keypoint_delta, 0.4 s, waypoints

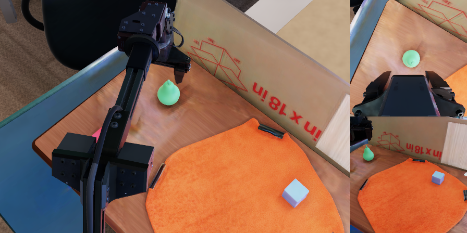R -22 716 525, 4 99 10, 96 -1 -26, 51. Camera 818, 0 85 52, 100 0 0

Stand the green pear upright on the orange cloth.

R511518513495501488497502495
